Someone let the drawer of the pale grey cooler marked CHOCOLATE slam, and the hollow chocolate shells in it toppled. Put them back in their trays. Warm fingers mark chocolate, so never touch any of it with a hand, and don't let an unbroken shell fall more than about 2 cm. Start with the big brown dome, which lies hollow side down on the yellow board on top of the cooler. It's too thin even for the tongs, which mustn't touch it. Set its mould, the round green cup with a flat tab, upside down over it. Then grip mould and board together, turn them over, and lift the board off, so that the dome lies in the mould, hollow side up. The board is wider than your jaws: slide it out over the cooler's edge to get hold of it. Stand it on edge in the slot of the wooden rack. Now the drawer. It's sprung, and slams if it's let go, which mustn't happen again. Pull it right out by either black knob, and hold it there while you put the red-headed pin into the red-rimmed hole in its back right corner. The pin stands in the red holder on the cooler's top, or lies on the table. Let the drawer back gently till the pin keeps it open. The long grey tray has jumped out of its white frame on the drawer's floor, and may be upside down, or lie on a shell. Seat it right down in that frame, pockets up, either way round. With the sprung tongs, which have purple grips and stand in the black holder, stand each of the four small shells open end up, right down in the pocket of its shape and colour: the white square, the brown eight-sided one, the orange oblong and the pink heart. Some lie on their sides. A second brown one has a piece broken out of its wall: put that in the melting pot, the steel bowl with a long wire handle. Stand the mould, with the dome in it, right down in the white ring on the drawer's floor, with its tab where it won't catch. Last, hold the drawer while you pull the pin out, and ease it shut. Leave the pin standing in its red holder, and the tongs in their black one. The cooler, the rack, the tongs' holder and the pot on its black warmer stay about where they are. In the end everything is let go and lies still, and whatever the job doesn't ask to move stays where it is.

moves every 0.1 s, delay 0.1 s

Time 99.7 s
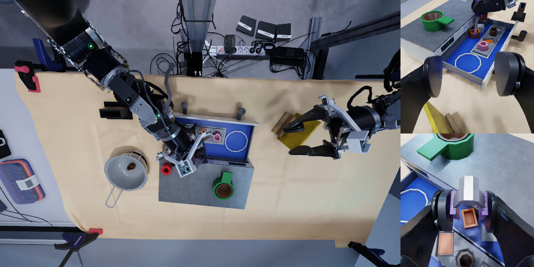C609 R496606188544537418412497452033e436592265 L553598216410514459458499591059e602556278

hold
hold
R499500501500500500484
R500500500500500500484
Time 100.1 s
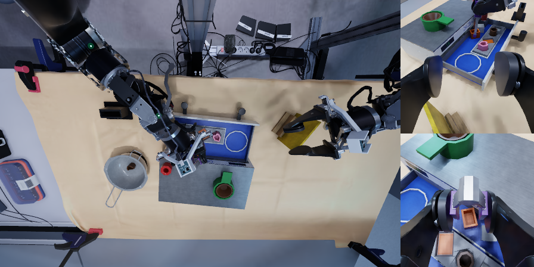C609 R495606188544537418412498452031e436592265 L553598216410514459458499591059e602556278

R500500500500500500490
R500499500500500500490
R500499500500500500490
R500495503
R500490507
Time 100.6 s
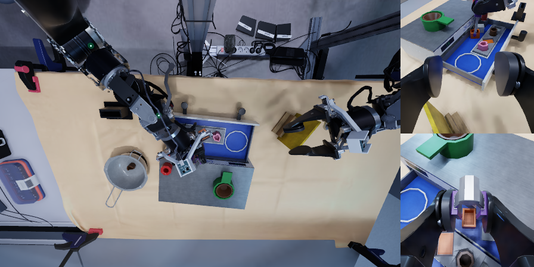C609 R496606188544537418412498452028e436592266 L553598216410514459458499591059e602556278

R504478518
R506471527499498500490
R512483533499496500490
R514500532499496501490
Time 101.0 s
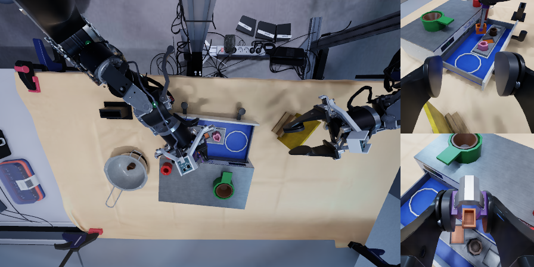C609 R498598195545536418413498451028e435592267 L553598216410514459458499591059e602556278

R510514522501497502490e506508520
R504516510e507507517
R501510502
R499505501
